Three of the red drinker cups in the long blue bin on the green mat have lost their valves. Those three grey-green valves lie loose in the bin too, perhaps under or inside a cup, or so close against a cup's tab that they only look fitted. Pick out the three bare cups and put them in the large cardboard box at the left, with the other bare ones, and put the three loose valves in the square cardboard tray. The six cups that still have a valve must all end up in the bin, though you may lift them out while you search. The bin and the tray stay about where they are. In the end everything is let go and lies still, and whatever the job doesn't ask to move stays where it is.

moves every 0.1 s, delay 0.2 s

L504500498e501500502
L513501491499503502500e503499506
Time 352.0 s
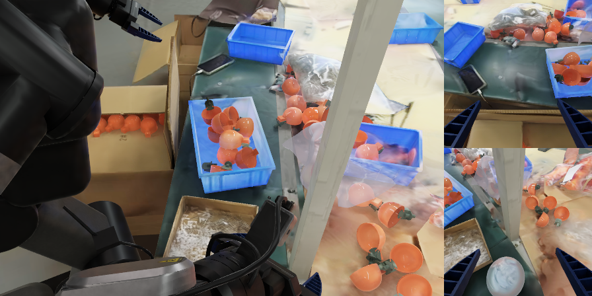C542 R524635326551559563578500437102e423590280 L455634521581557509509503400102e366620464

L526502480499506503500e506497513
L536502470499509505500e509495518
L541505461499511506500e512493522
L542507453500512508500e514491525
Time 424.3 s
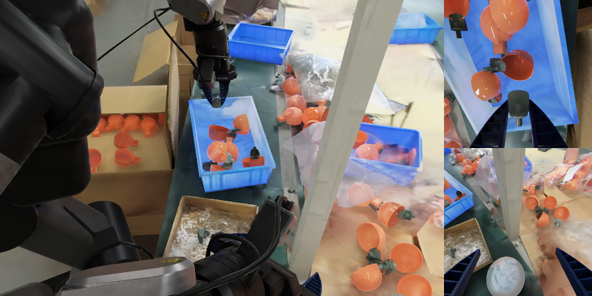C542 R524635326551559563578500437102e423590280 L498668475509599489401510511025e433573496

L503471457493498493490
L503471458494498493490
L502471457494497494490
L502482475496499496490
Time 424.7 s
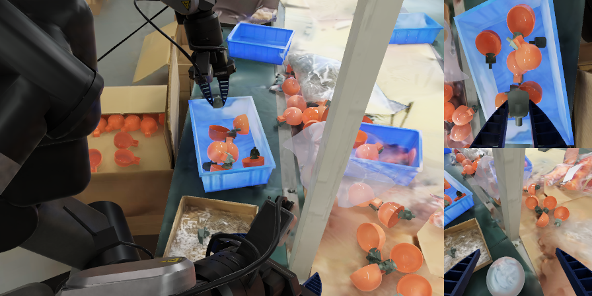C542 R524635326551559563578500437102e423590280 L499656457519596479402520504025e429569498

L501494494
hold
hold
hold
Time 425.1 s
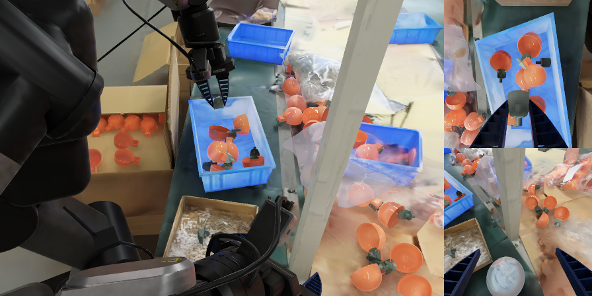C542 R524635326551559563578500437102e423590280 L500650448523594475403525502025e429567498

L502503496e502503499
L506512485498499500490e510510494
L511523468497499500490e520519487
L512532452496500500490e528527480
L511537437494500500490e531533473
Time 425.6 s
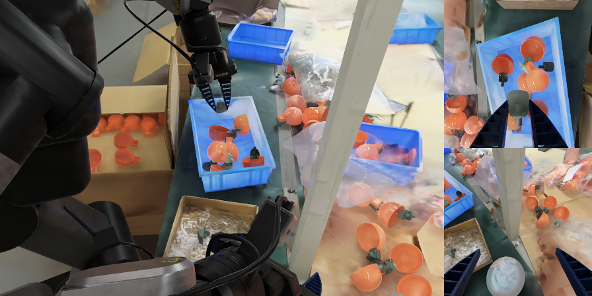C542 R524635326551559563578500437102e423590280 L503654442524593474403525500025e434571495

L507539426493500501490e531536466
L502536418492501501490e529537460
L498531415491502500490e524535458
L493526417491502500490e519532458
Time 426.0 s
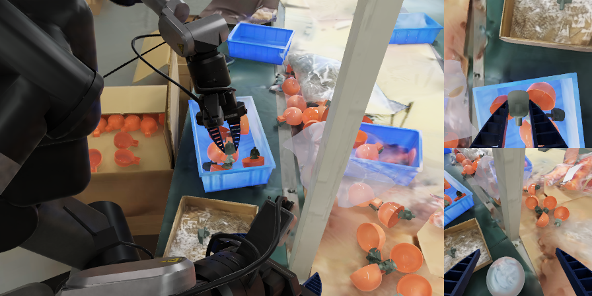C542 R524635326551559563578500437102e423590280 L507667417525591466403525497025e444583484

L489519426492502500490e514526461
L489512443494501500490e509519469
L493507466496501501490e504511481
L497503486e501505492
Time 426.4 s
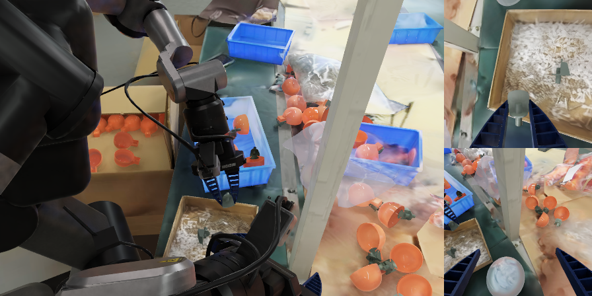C542 R524635326551559563578500437102e423590280 L504677383525585454403525495025e452595468

L499501498
hold
hold
hold
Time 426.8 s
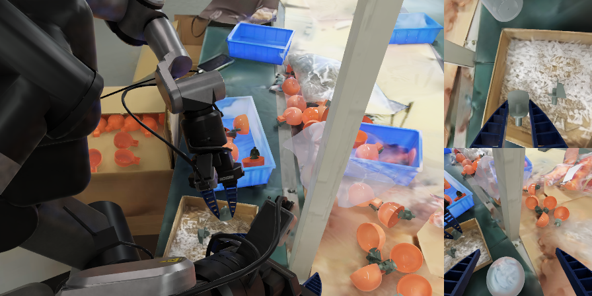C542 R524635326551559563578500437102e423590280 L503678379524585452403525496025e453597465

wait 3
L500506500
L500511500501499499490
L499514498
L498514497
L499514499
L499514499
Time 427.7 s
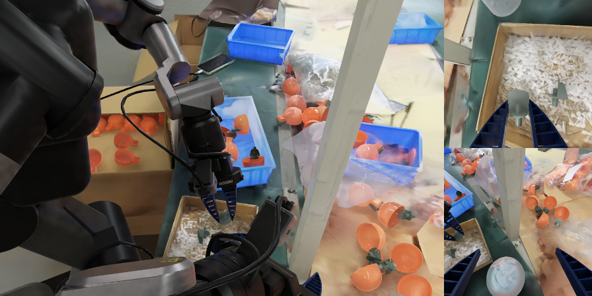C542 R524635326551559563578500437102e423590280 L504682380525585453403525495025e452599463

L500512498
L499511498
L499510498
L499509498
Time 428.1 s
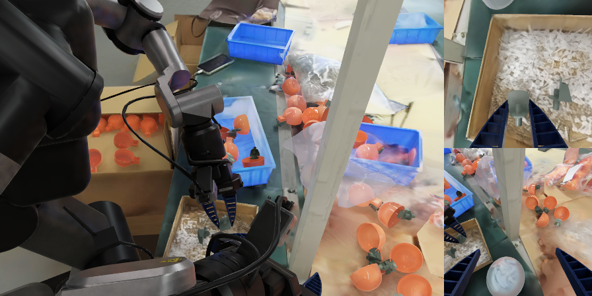C542 R524635326551559563578500437102e423590280 L504687380525585453403525495025e451602462

L499505498499501500520
L499502498499501500520
L500500499500500500516
hold
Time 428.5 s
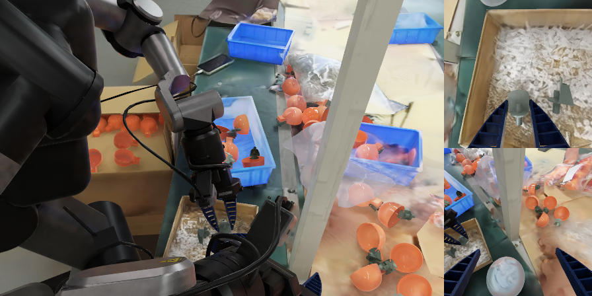C542 R524635326551559563578500437102e423590280 L503690379525585453403525495035e451603461

hold
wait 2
L498495502
L497491505
L498486510
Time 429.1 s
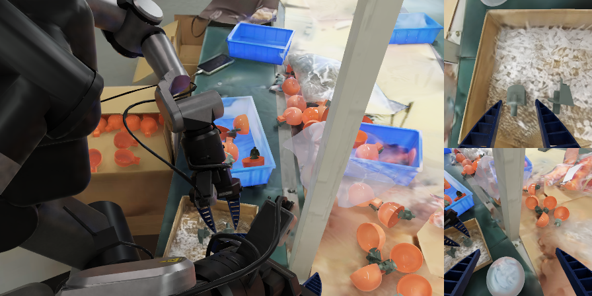C542 R524635326551559563578500437102e423590280 L503689379524585453403525495044e451603461

L497482511
L498473511502493504482
L498466510504487508482
L502461516504487508490
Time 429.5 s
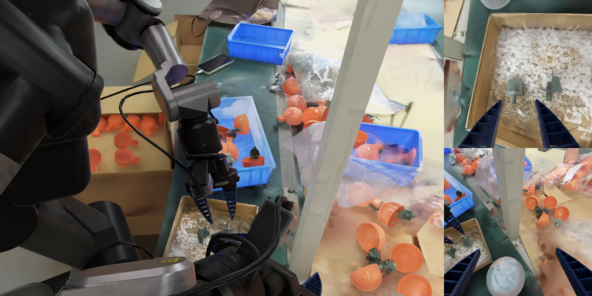C542 R524635326551559563578500437102e423590280 L501683383524586454403523493040e450599466

L504463525504486509500
L506463530504485509500
L505463529504485509500
L504478517503492505500
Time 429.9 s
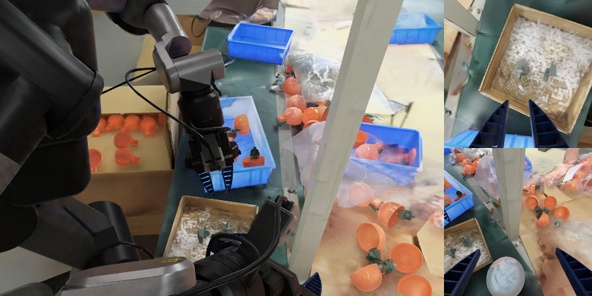C542 R524635326551559563578500437102e423590280 L501669391520591464404510474026e453591470

L503492504
hold
hold
hold
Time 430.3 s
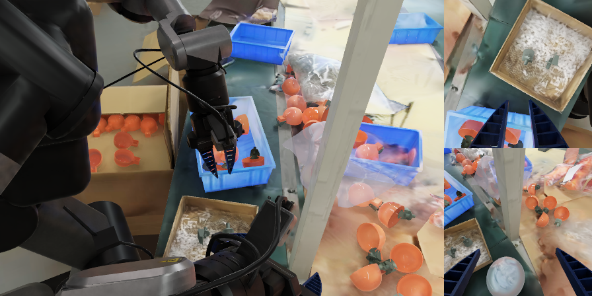C542 R524635326551559563578500437102e423590280 L502661397517594469407505465026e454585472

L502503506500498501500e500500500
L507511520502494505500e499500501
L512519540505489508500e499499501
L513523555507484511500e499498502
L512522563507482512500e499497503
L510519564505481512500e499497503
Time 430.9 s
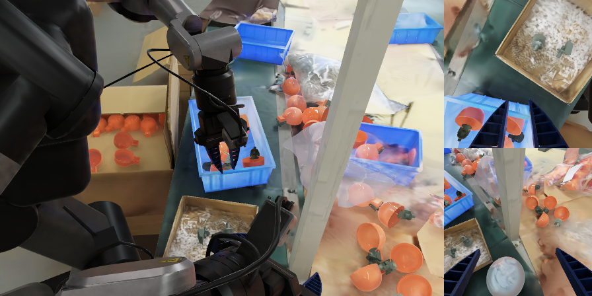C542 R524635326551559563578500437102e423590280 L505668411510597477412498452026e454585472

L507515558504482510500e499497503
L505510546503485507500e499498502
L502505528501491504500e500499501
L501501512501497502500e500499501
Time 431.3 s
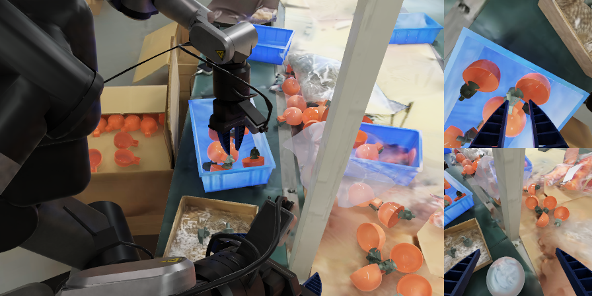C542 R524635326551559563578500437102e423590280 L508674432501599483426490433026e454584473

L501500504
hold
hold
hold
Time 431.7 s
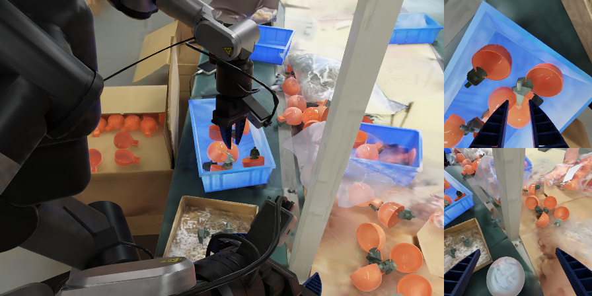C542 R524635326551559563578500437102e423590280 L508675437499599484430488430026e454584473

hold
L500505499
L500511498
L499514497499501500500
L499514498
L499514498
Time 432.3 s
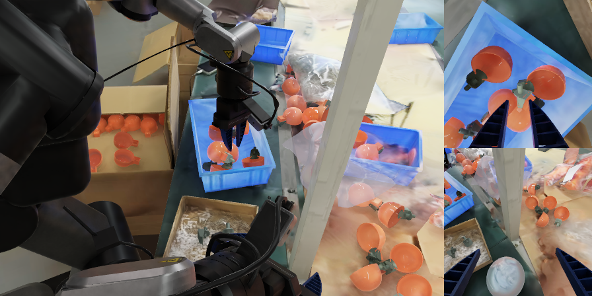C542 R524635326551559563578500437102e423590280 L509677436499599484430488430026e454585472

L499515497500501499500
L499514498
L498514498
L499511498
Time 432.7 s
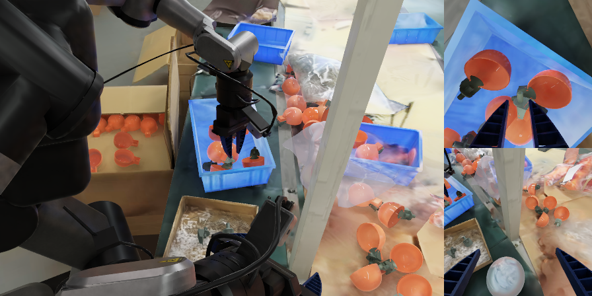C542 R524635326551559563578500437102e423590280 L509683435500599484429489431026e454588470

L499509498
L500508499
L499508499
L499505500500499501474
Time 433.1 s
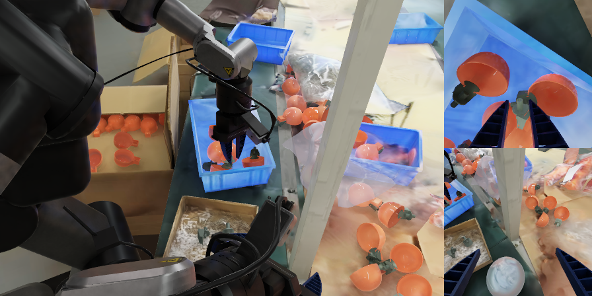C542 R524635326551559563578500437102e423590280 L509686435500599484428489431026e454590469

L499502500500499500474
L499501500499500500489
L499501501499500500493
L499501501500499500493
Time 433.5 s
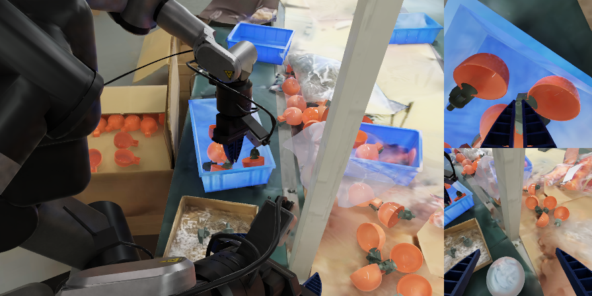C542 R524635326551559563578500437102e423590280 L509688434500599484429489431008e454591468

L499501500500499500493
L500497501
L500494501
L500489501
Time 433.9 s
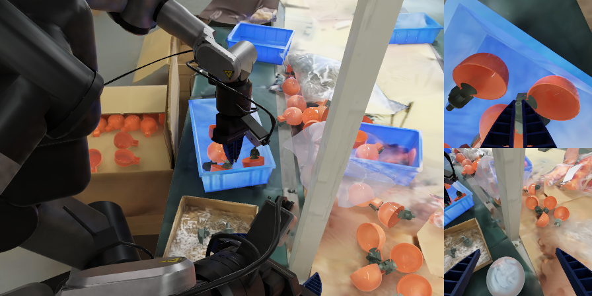C542 R524635326551559563578500437102e423590280 L509688434500599484429488431008e454591468

L500486500
L500482500
L500479501
L501473501
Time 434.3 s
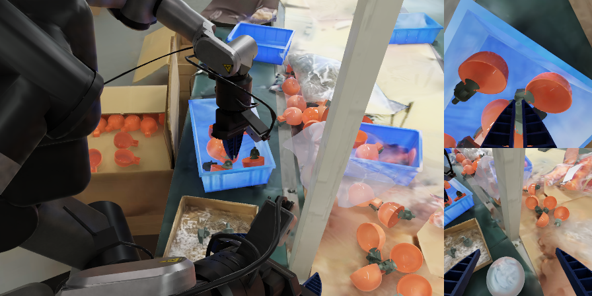C542 R524635326551559563578500437102e423590280 L508683434500599484429488431008e454588470

L501468501
L501462500
L501459501
L502475500
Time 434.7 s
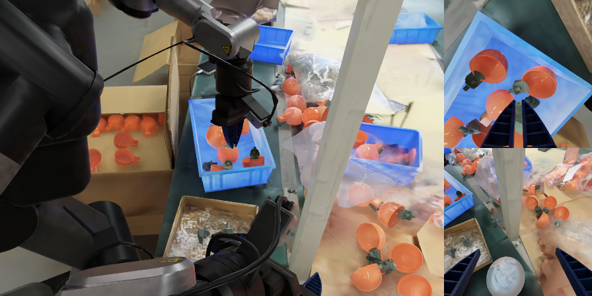C542 R524635326551559563578500437102e423590280 L508672434500599484429488431008e454582474

L501492501e502491501
L499500500e501495500
hold
hold
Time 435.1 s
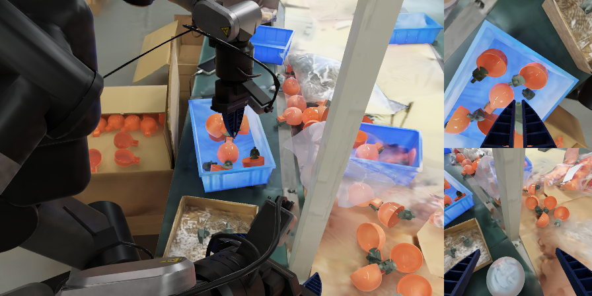C542 R524635326551559563578500437102e423590280 L508663434500599483429488431008e454577476

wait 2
L499504513502501498493e495500507
L497512544507502493493e481501524
L490520578512504488493e463502541
L478522588513506487493e451501546
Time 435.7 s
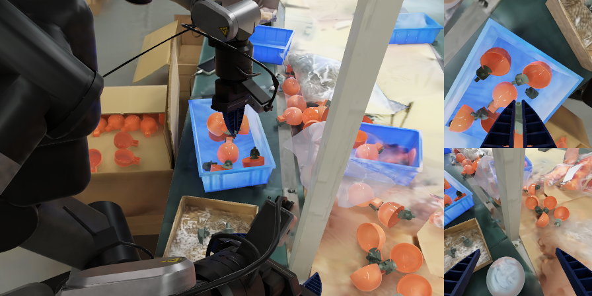C542 R524635326551559563578500437102e423590280 L509664439503599486428493431008e451576479

L471517575512507490493e451499539
L476510546508505495493e466498524
L488504517503502498493e485499509
L497501503
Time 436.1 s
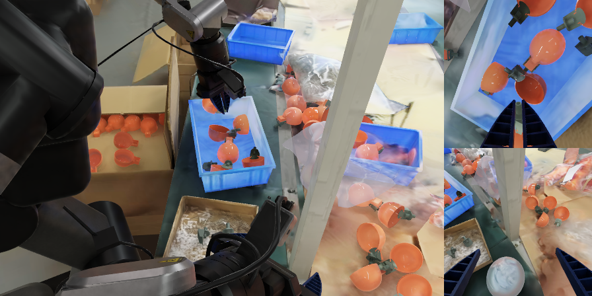C542 R524635326551559563578500437102e423590280 L502671470519598502423517438008e435576494

hold
hold
hold
hold
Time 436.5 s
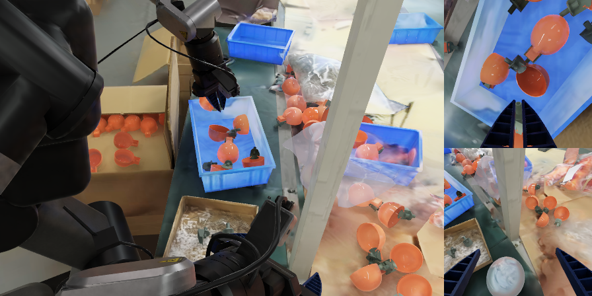C542 R524635326551559563578500437102e423590280 L500671472521598504422519440008e432576495

hold
L500505500
L500510500499500501493
L500513499
L500512499
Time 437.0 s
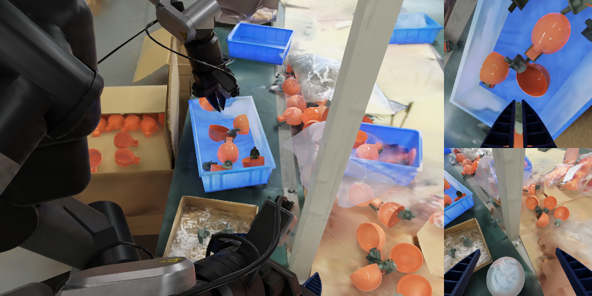C542 R524635326551559563578500437102e423590280 L500672473521598504422519440008e432576495

L500512499
L500512499
L500512499
L499511499
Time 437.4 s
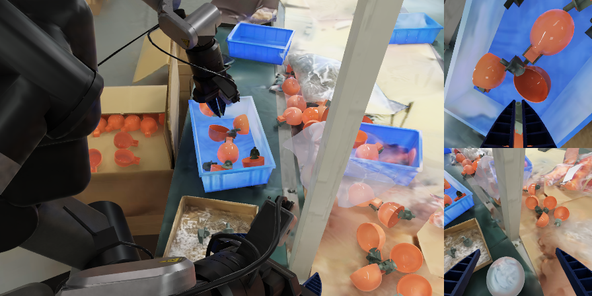C542 R524635326551559563578500437102e423590280 L500677473520598503422518439008e433579494

L499509499
L500508499
L501508499
L500508499
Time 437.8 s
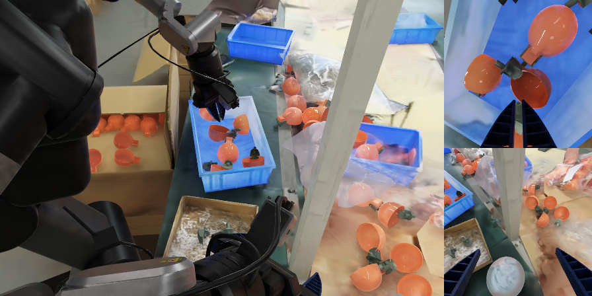C542 R524635326551559563578500437102e423590280 L500681473520598503422518439008e433581493

L500505499500501500516
L500502499500501500516
L500500499500500500512
hold
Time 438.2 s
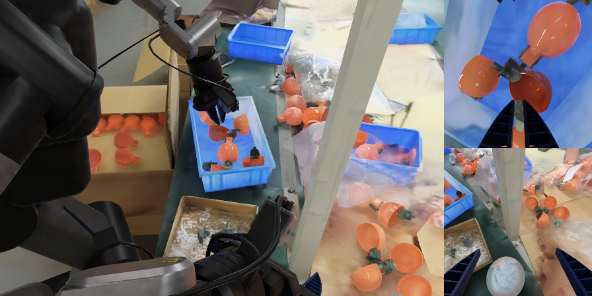C542 R524635326551559563578500437102e423590280 L500684473520598503422518440022e434583493

hold
hold
hold
L499494499
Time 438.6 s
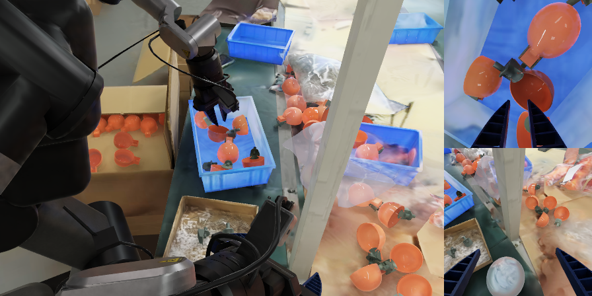C542 R524635326551559563578500437102e423590280 L500684473520598503422518440023e434583493

L498488499
L498480500
L497475500
L498465500500500499520
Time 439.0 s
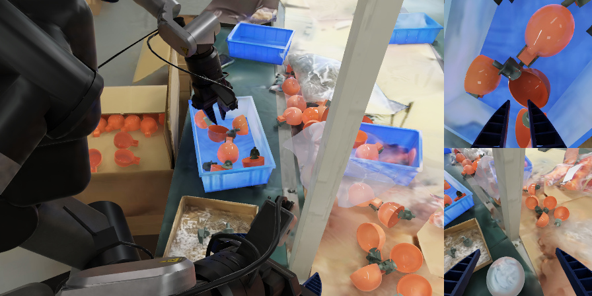C542 R524635326551559563578500437102e423590280 L499680472520598503422517440023e433580494

L500458501500500499520
L502472501500500499511
L503490501
hold
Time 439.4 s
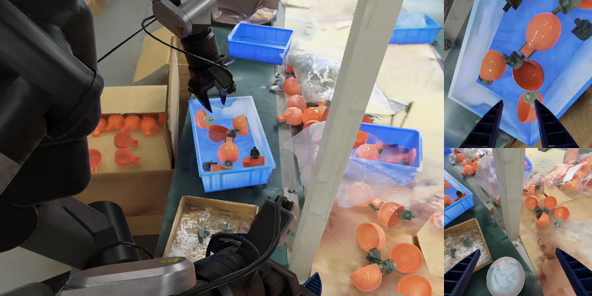C542 R524635326551559563578500437102e423590280 L498668472520598503422518440042e430574497

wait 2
L500500498e502500499
L500501493499496501500e505501497
L500504484497492502500e510502494
L500505477496489503500e514503492
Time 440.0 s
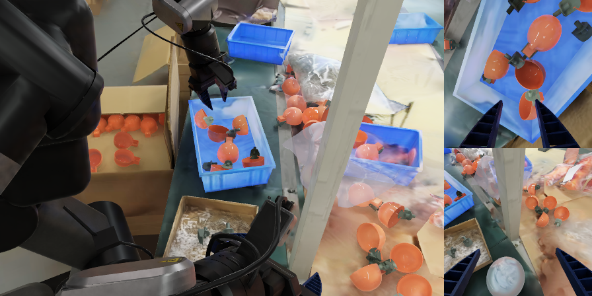C542 R524635326551559563578500437102e423590280 L498667471520598503424517437043e432573496

L498506473496487504500e516504489
L498507469496485505500e518504487
L496507466496483505500e520504485
L495506466497483505500e519504484
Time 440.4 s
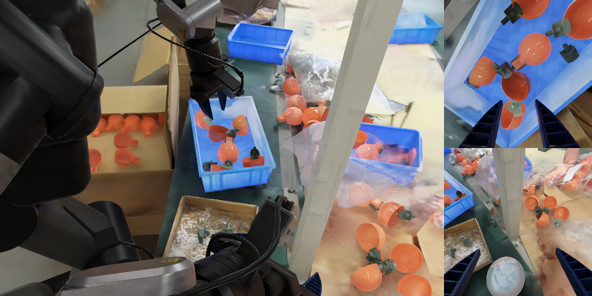C542 R524635326551559563578500437102e423590280 L497669462515599500435510424043e436574493

L494506467497483506500e519504483
L494505468498483505500e519503483
L493504472500484505500e517502483
L492504475500487505500e515502484
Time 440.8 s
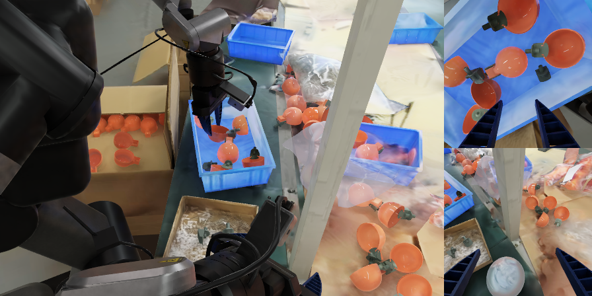C542 R524635326551559563578500437102e423590280 L495672448507600498458501409043e444576487

L494503480500489504500e512501487
L495502486501492503500e509501490
L497501492501496501500e505500494
L499501497e502500498
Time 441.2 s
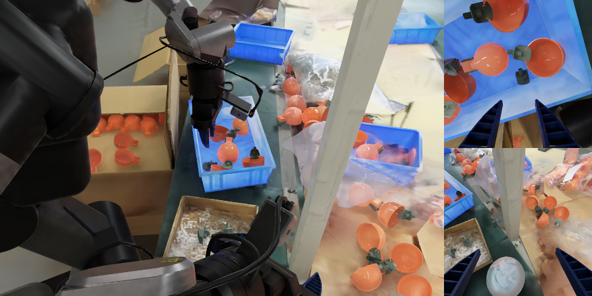C542 R524635326551559563578500437102e423590280 L492673439501600499476499403043e450577481

hold
hold
hold
hold
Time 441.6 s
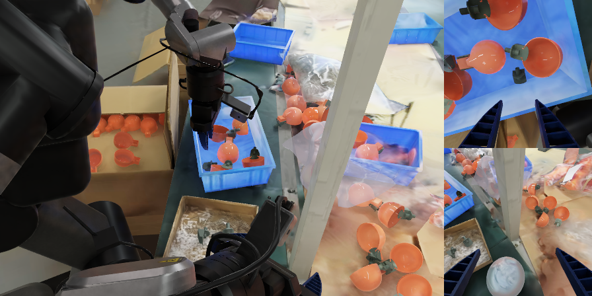C542 R524635326551559563578500437102e423590280 L491673437500600500479500402043e451577480

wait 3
L500505499500492500500
L500511499500484500500
L499514499500490500500
L498514500
L498514500
L498515500
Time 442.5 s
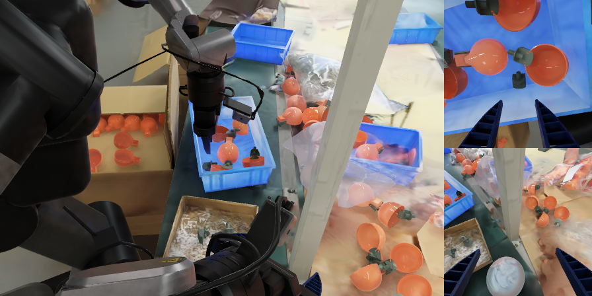C542 R524635326551559563578500437102e423590280 L492677437501600500492500400043e451580479

L499515499
L498514500
L498514500
L498515500
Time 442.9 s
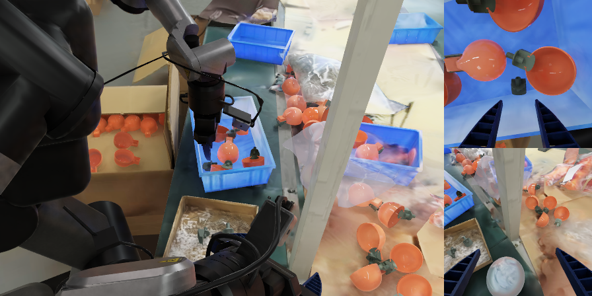C542 R524635326551559563578500437102e423590280 L492684437501600500492500400043e451583477

L498515499
L498514500
L499514500
L499514500
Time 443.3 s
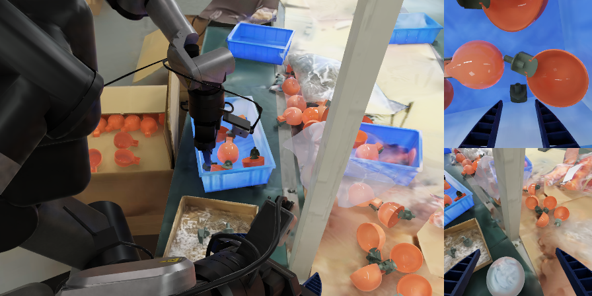C542 R524635326551559563578500437102e423590280 L492689437501600500492500400043e451586476

L498512500
L498510500
L498508500
L498508499
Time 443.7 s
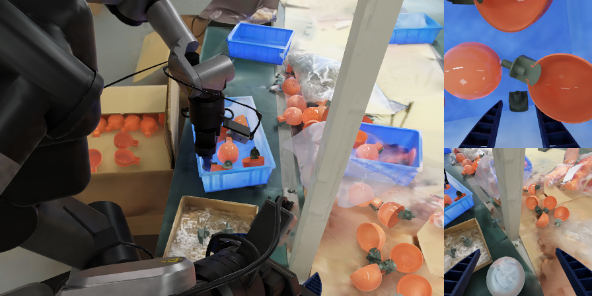C542 R524635326551559563578500437102e423590280 L492694437501600500492500400043e451589474

L499505500500500501460
L499502500500500501460
L499500500500500500472
L498500499499500500476
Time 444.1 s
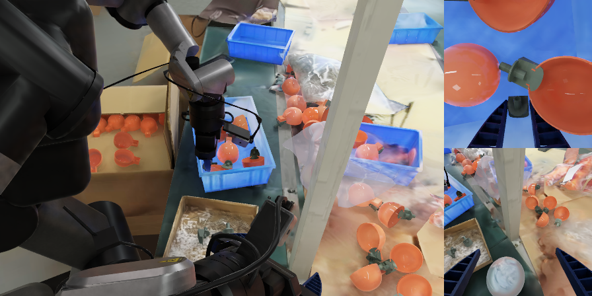C542 R524635326551559563578500437102e423590280 L492696437501600500492500400025e451591473

L498500500500500500476
L499500501500499501476
L500496501
L502491502
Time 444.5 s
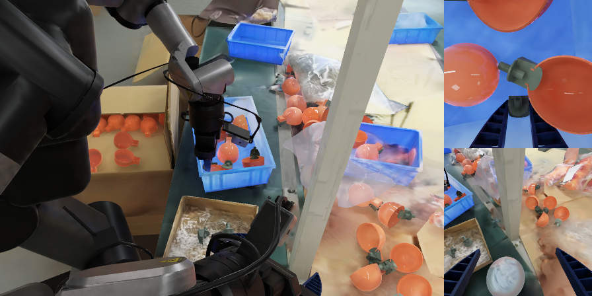C542 R524635326551559563578500437102e423590280 L492696437501600500492500400025e451590473

L504485503
L506482504
L506477503
L506473504
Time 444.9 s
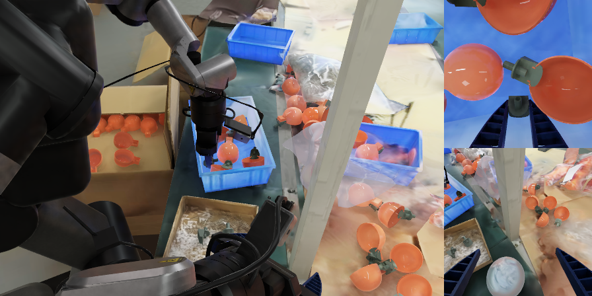C542 R524635326551559563578500437102e423590280 L493692438500600500493500400025e451588474

L506465502497507496490
L504458499495513492490
L505457484494514490490
L508458469494515490490
